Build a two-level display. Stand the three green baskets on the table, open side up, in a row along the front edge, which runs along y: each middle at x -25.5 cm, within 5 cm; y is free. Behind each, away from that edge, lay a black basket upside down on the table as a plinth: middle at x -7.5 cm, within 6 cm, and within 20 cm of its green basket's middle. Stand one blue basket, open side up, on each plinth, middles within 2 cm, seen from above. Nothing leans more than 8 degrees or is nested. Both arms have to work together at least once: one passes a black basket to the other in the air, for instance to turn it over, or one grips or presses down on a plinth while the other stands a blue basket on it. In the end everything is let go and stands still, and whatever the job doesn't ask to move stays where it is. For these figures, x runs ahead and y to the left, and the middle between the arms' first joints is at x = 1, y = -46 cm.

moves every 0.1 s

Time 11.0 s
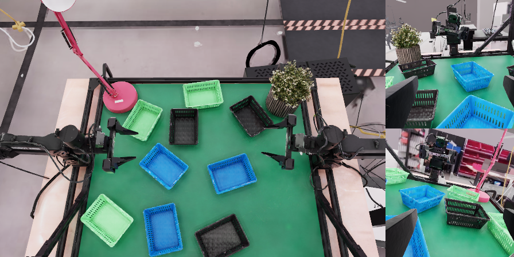C567 R548722330401500515515472595080 L443719329600498500500507400078

R498501500500499496500
R495503500501499493500
R491505499501497485460
R487508498501496479460
R483511498500494473464
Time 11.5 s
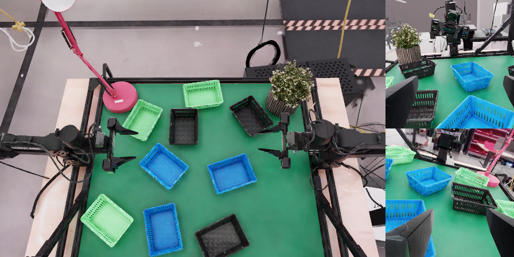C567 R545725330404524511503469595044 L443719329600498500500507400078

R481515498500493468483
R480515498498493466493
R480517497496492466500
R480517497494492467500
R481518498492493467500
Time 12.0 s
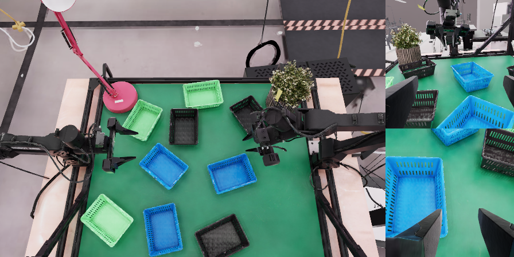C567 R536733329434575496476483596033 L443719329600498500500507400078

R480518497490494468500
R480519497489494468500
R483517497489495472500
R486515498490496476500
R490511499493497484500
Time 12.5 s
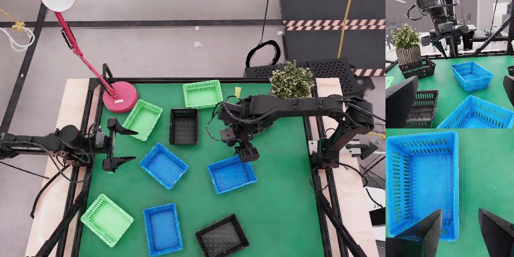C567 R529741328477594477467515593033 L443719329600498500500507400078

R494508499495498490500
R497503499497499496500
hold
hold
hold
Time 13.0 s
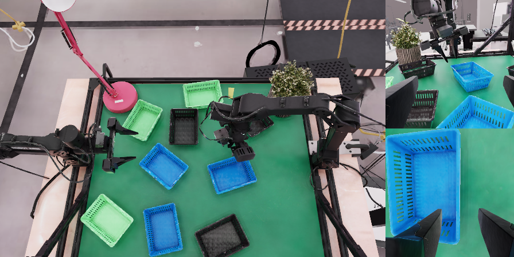C567 R527742328483595473467521592033 L443719329600498500500507400078

hold
R498505499
R497509497
R494519493
R493526491
R493530489
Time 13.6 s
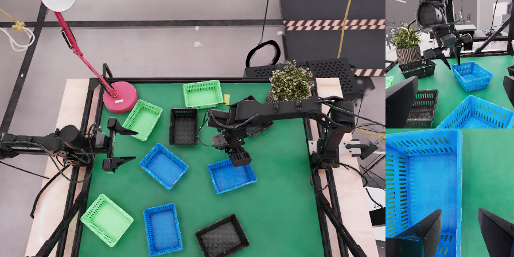C567 R525749325483595472467521592033 L443719329600498500500507400078

R493532489
R494525492500500501493
R497517495500499501493
R498508498500500500475
R500504498500500500477
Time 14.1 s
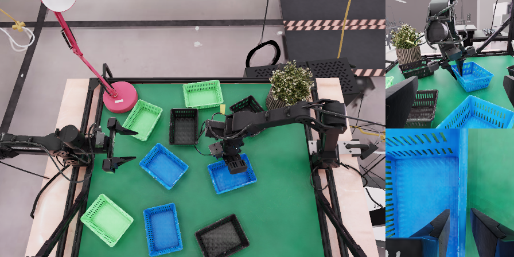C567 R523760322483595473466521592012 L443719329600498500500507400078

R501501499500500500482
R500500500500500500495
R501493500
R502487499500499500500
R511478495501491500500
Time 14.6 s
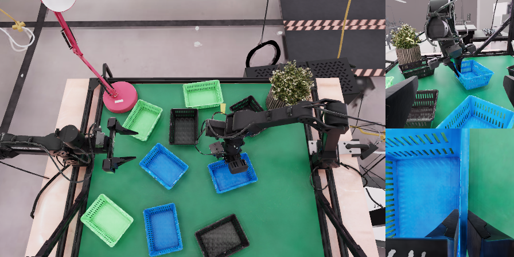C567 R524756321483595472465520591003 L443719329600498500500507400078

R521475491501484500498
R536478484501471500498
R547484479500464499498
R556491475500457500498
R560497473501454500498
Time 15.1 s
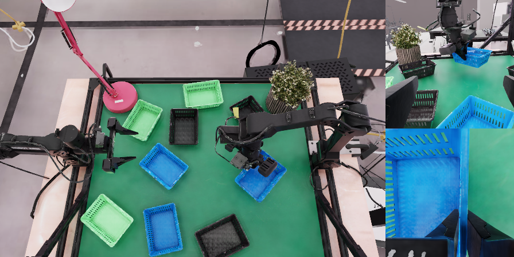C567 R542748314499595467426521564003 L443719329600498500500507400078

R557505474501455500498
R554510476501457500498
R542514482500467500498
R532516487500475500498
R518514493500487500498
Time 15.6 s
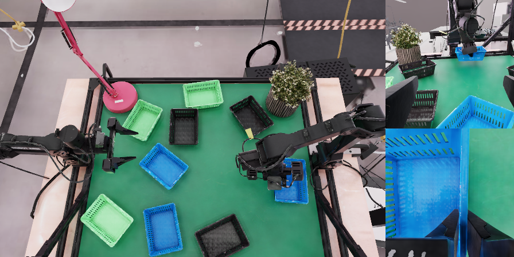C567 R565753304520594474402521502003 L443719329600498500500507400078

R507512497500495500498
R501506500
R501502500
hold
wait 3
R500503500
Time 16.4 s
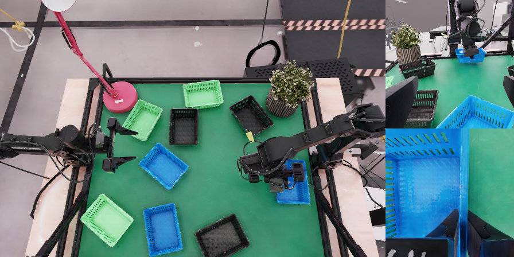C567 R566755304520594474402521500003 L443719329600498500500507400078

R500506500
R499509500
R499510500
R500509500
R501508500
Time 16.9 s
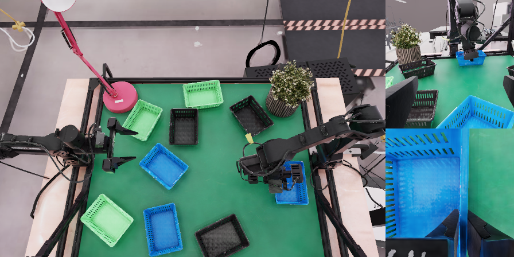C567 R566759304520594474402521500003 L443719329600498500500507400078

R500505500500499500522
R500502500500500500522
R498494502500500500517
R497487503
R491477503501502500500
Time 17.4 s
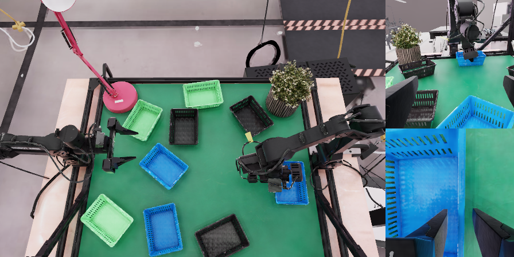C567 R565757304520594474402521500023 L443719329600498500500507400078

R488470503502504500500
R476467496502511501509
R469468488503517502509
R458474477503524502506
R452480470503530502500
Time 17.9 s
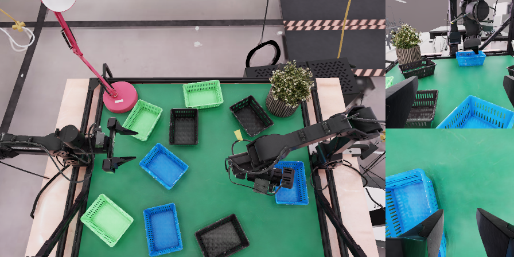C567 R550743298511596475406518528030 L443719329600498500500507400078

R448486466501533502500
R446488465500534502500
R445493465498534501500
R445496464496534501500
R452500468495530501500
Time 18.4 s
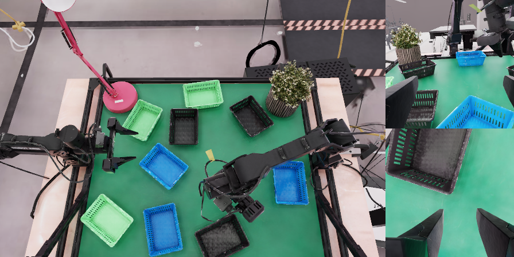C567 R524740280493596473437517576030 L443719329600498500500507400078

R458502472495526500500
R471502481496518500500
R481502488497512500500
R492502495499506500500
R496500498
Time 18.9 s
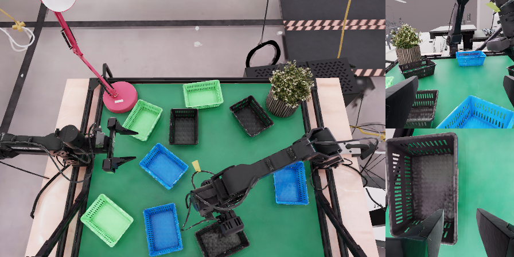C567 R513741273485595472457520588030 L443719329600498500500507400078

hold
hold
hold
R499505498 L504498500495500501500
R499509495499499500500 L507497501490500501500
R497519492 L515494502480499502500
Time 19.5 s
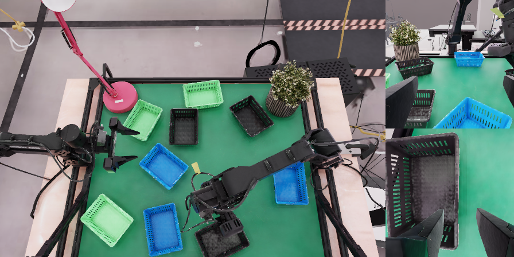C567 R512744271485595471456520588030 L445719329600500500500498400078

R496527488 L521491502472499504500
R496533487500499500500 L529490503462498505500
R495532487 L533491504455497506500
R497525490500499500496 L535494504452495507500
R497518494 L535495503452494507500
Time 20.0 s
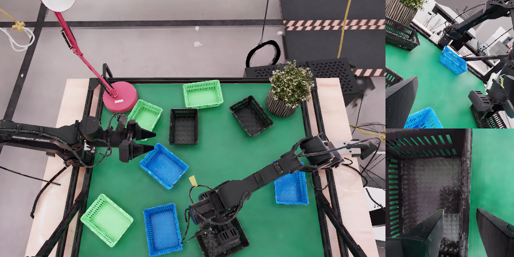C567 R511758266486594471455520587029 L459716329599514502511433426078

R498510497500500500476 L535497503453493507500
R499505498500501500478 L534499504453492507500
R500501500500501500482 L529500504459493506500
R500500500500500500495 L525501502466494505500
R501492501500501500500 L517503502477495504500
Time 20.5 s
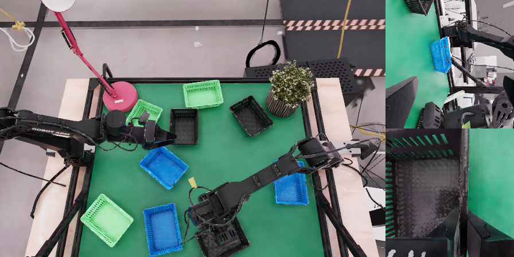C567 R510760265485594471455520587003 L474716329596527500527404488078

R501485502 L512502501484496503500
R500476512500510501500 L505501501493498502500
R499470519499517503498
R498468533497530505498
R498471542496537507498
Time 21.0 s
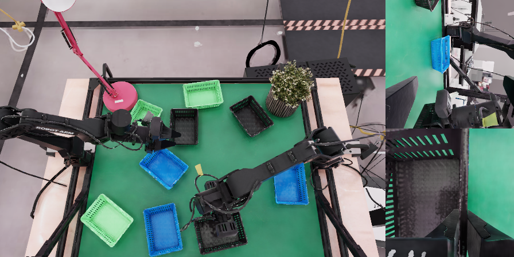C567 R510747274472593475482520596003 L476717329595530500530405498078

R498476548494543508498
R498478550492545509498
R497481550489545511498
R497484550487545512498
R497486551485544514498
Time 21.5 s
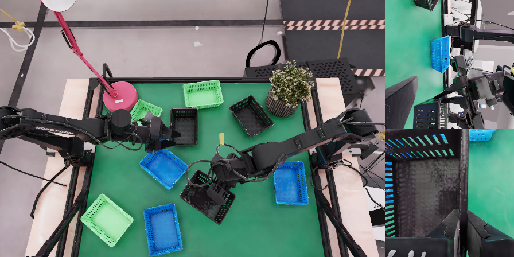C567 R508737298443582496549538579003 L476717329595530500530405498078

R498487550484543515498
R499490549482542516498
R499492550481541518498
R498495545482535517498
R498496539484530516498
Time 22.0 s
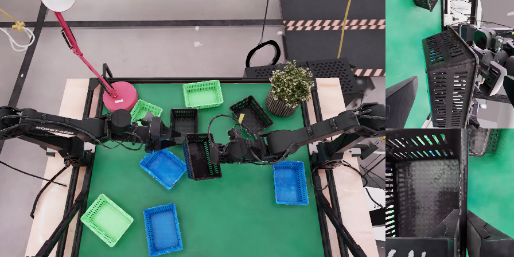C567 R505732321427565521568571519003 L476717329595530500530405498078

R499498527489521511498
R500499517493513508498
R500500508497506504498
R500500503
hold
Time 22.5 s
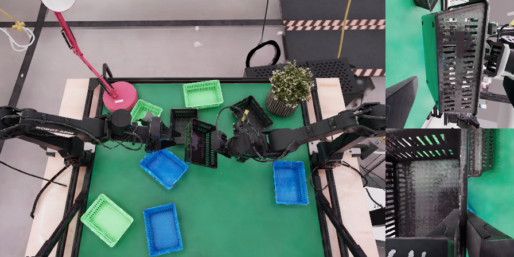C567 R505732327425560528563578502003 L476717329595530500530405498078

hold
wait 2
L503502499
L506503499
L513504499
L517505499
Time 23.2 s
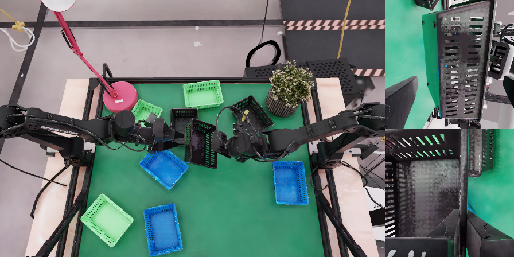C567 R505732327425560528563578502003 L478718328595530500530405498078

L520506499
L521506499
L517504500
L512503500
L506501500500500499470
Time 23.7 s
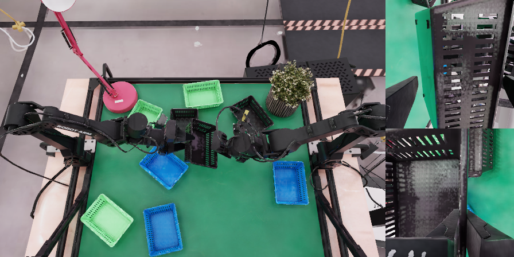C567 R505732327425560528563578502003 L487721328595530500530405497073

L503502500500500500470
L501501499500500500482
L500500499500500500486
L500500501500500500486
L500500501500500500486
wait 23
R500500500500500500522
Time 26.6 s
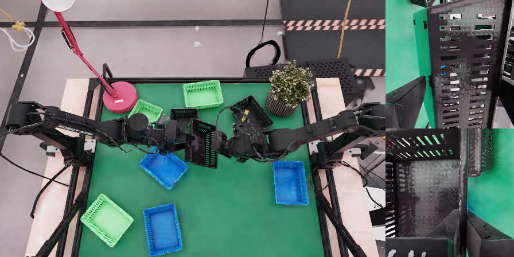C567 R505732327425560528563578502005 L487721328596529500529404497063

R500500500500500500522
R505496498500500500517
R511494497
R522488494499499498500 L502500499504501500490
R530484492 L505501498508503501490
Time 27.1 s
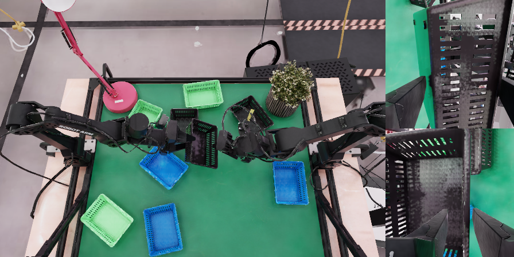C567 R510727325425560527563578502023 L488721328596530500530405494063

R542482488498495496509 L509501496518506502490
R550483487497492493509 L512503495527508502490
R557486486495488490506 L517505493535511503490
R561491486494485488500 L520506493540513504490
R557498488493486489500 L521506492542514504490
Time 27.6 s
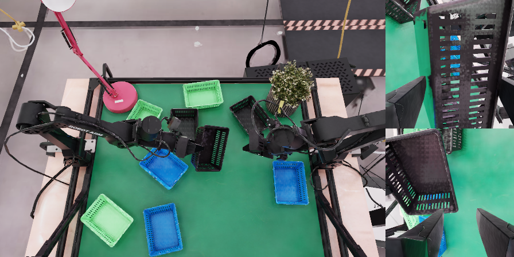C567 R536719319430571509572569507030 L496723326594534499527424441063

R551502490493487490500 L520507492542515503490
R535505493495491493500 L520510492542516503490
R523504495497493496500 L520509491542516504490
R511504498499497498500 L520509492542516504490
R505503499 L520510492541518504490
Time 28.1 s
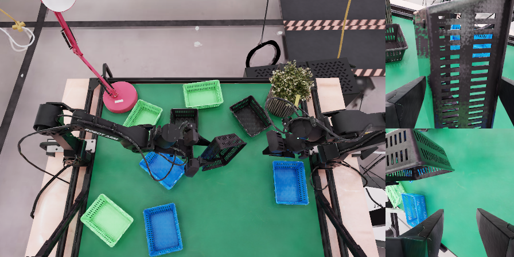C567 R550719316436577496576564511030 L506727323592539498504486401063

R501503500 L521511492541519503490
L521512493541519503490
R501502500 L520512492540519503490
R501502499 L520512492540520504490
R501502500 L520512492540520504490
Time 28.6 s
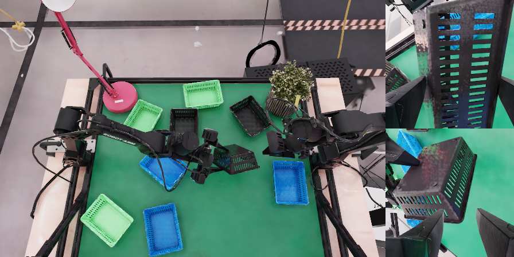C567 R550719316436576496576564511030 L517731320588546495469551420063

R501502500 L520513492540521503490
R501502500 L520514493539522503490
R501502500 L521515492539523504490
R501502500 L519518492535521503490
L516522493531518503490
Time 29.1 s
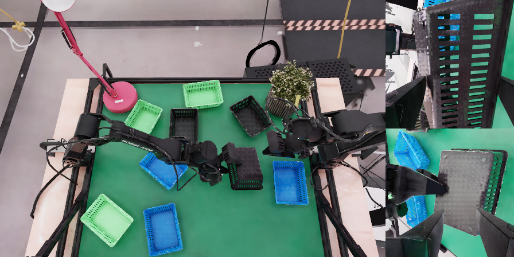C567 R550719316436576496576564511030 L528738315584554493446582483063

R501502500 L512524496521513502490
R501502500 L509521497515509501490
R501502500 L504518498507504501490
L502512500503502500490
R501502500 L500506500
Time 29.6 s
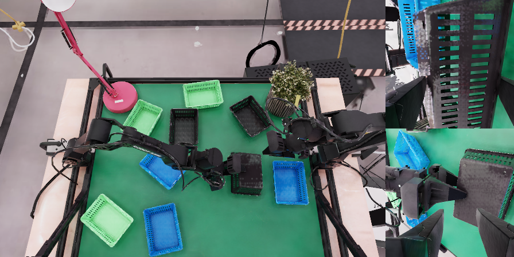C567 R550719316436576496576564511030 L531746313582556494444583504063

L499502501
L499501500
hold
R501502500
R500502500
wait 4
L501502500
L501506500
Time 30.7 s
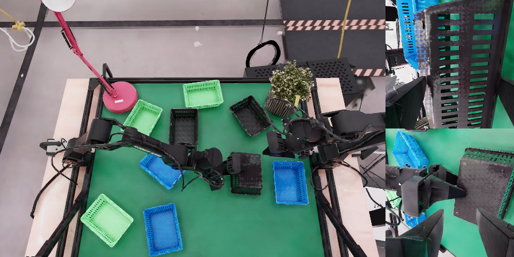C567 R550720316436577496576564511030 L531747313582556494444583504063

L501509500
L500512500
L499511499
L500510501
L500506500500499501507
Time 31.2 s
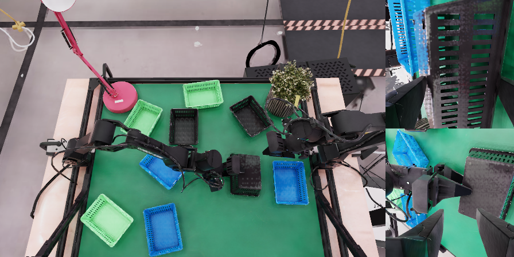C567 R550720316436577496576564511030 L531752313582556493444583504063

L500502500
L499501500500500500514
L496503501500500500511
L492497500500500500510
L489489500
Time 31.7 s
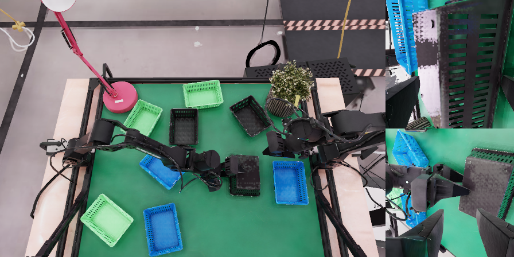C567 R550720316436577496576564511030 L529751313582556494444583504076

R494501499503495499500 L486477501
R489501499507490499500 L484468501
R475500498516479501500 L479464509499498504487
R465503497523471501500 L475464516498496507487
R454505495529462502500 L466476528496492513460
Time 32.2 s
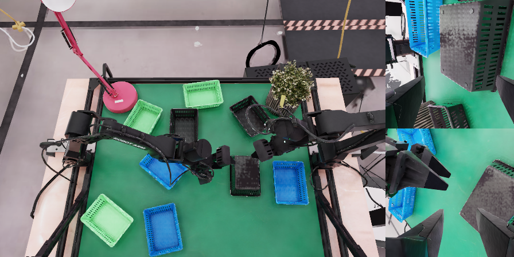C567 R539722315438579494566556550030 L519735318579562496438579500059

R449508494532457502500 L458486535495490516466
R446511494533454502500 L452494543492488519479
R446513494532454503500 L450498545490487519500
R446516494531454504500 L449500546488486519500
R446517494530453505500 L449501546487485518500
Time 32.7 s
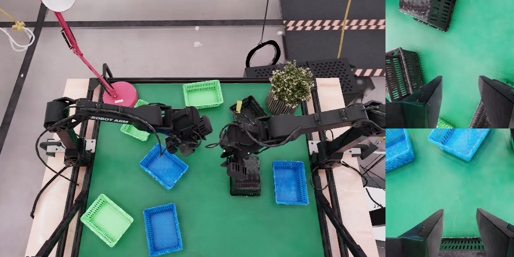C567 R516729313443581489508519598030 L499732338558581500421557477032

R446520494529453505500 L450501545485485517500
R446522494529452506500 L449502545484484516500
R451523495525456506500 L449504544482483514500
R456521496522461506500 L450505544481482512500
R469516497515473504500 L450506545480482511500
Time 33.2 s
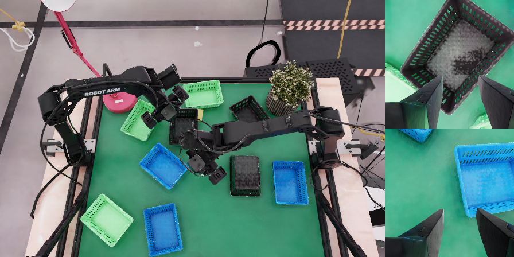C567 R490741313449584481432474568030 L471734365535593486424519438032

R479511498510483503500 L450507545479482510500
R490505499504492501500 L450509544478481507500
R497501499501497500500 L451510544478480506500
L456510539480482505500
L462509534483484504500
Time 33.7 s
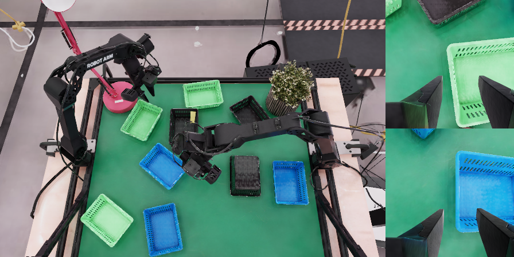C567 R486743312450584479425470559030 L449739386532588466446487417032

L474507523488488502500
L483505516492492501500
L493502507496497500500
L498501503
hold
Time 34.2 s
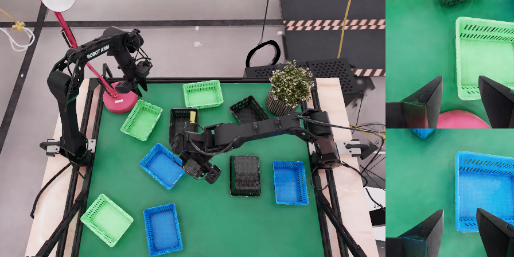C567 R486743312450584479425470559030 L441741394535584459456476414032

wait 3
R497505500 L502503498
R494509498 L503509495
R489519495 L506518489500499500500
R485525493 L509525487
R483530492 L511529485499498500500
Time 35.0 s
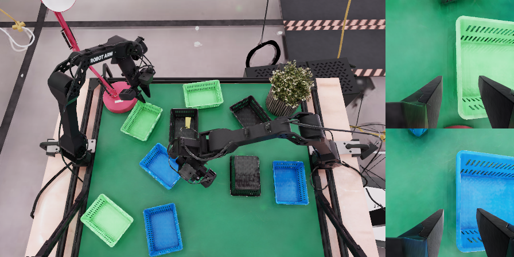C567 R482752310450584479425470559030 L444749390535584459457476413032

R482529492 L511529486
R486521494500499500494 L509523488499499500494
R490515496500499500494 L506517492500500500494
R495506498500500501471 L503509495500500501475
R499503499500500500474 L501505497500500501478
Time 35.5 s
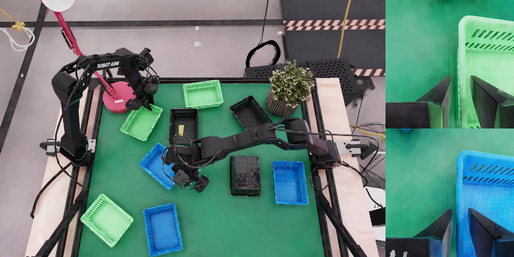C567 R476760308450584479425470558009 L447758385536584459457476413010

R500501500501500500486 L500501499500500500483
R500498500 L499500499
R502490499500501500500 L500494498
R505482499 L500487497
R515471497500506500498 L505478491500499500500
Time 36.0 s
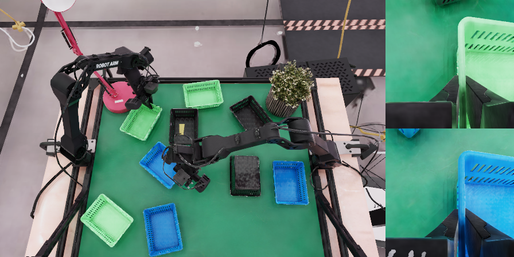C567 R478755308450584480426470560003 L447754384536584459457476413002

R525465495500511500498 L509472483500498500498
R540466492499517500498 L518470469500496500498
R551468491499521499498 L523472459499494500498
R558473489499524499498 L528478450499494500498
R560473489499526499498 L530482448499493500498
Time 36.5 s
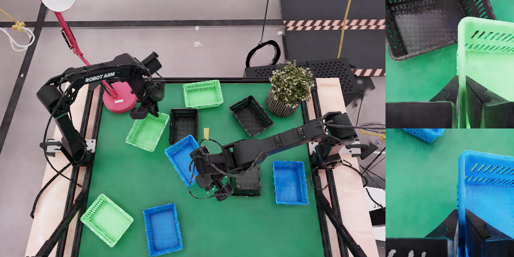C567 R501738303446584498450470581003 L457741366538584462464475410002

R562477490499527499498 L532486445499493500498
R563479490499527499498 L532488446499492500498
R561486490500526500498 L531493444499493500498
R561491490500526500498 L532494444500493500498
R549504492500521499498 L533498444500493500498
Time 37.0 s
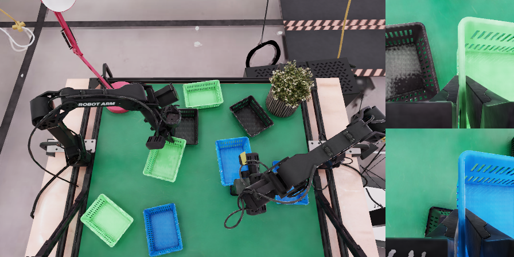C567 R528730297450584521487469594003 L471737340542584466475475407002

R538514493499516499498 L533500445500492500498
R521523497500509500498 L533503445499492499498
R511527498500504500498 L533505445499493499498
R502522500 L533509445499493500498
R500515500 L532512446500493500498
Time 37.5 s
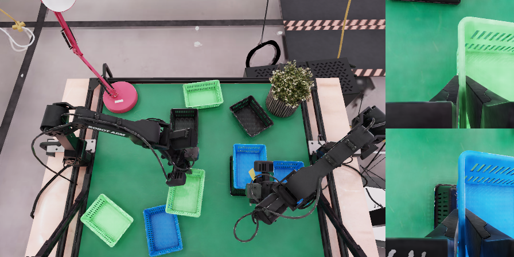C567 R539740295454584528501469595003 L488740309546584472487475404002

R500507500 L530517449500493500498
R501503500 L529521453500493500498
L522523464499495500498
L516522473500497500498
L509518486
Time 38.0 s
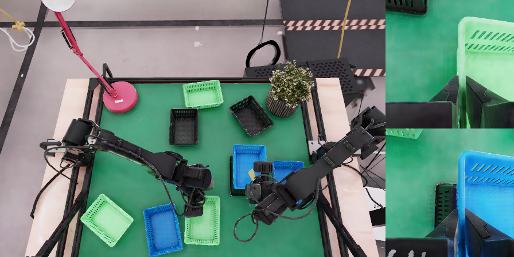C567 R539742295454584528501469595003 L498749290548584476495475403002

L504513493
L501506498
L501502500
hold
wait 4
R500503500 L499504500
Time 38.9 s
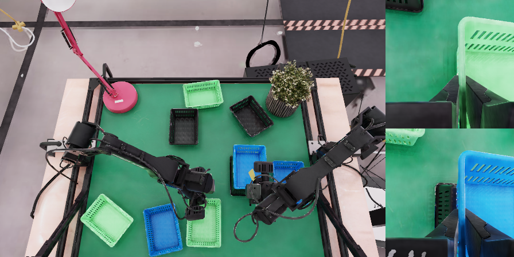C567 R539742295454584528501469595003 L499753289548584476495476403002

R500506500 L500506500
R499508500 L500510500
R500511500 L500511500
R500510499 L499511500
R500508500 L500507501
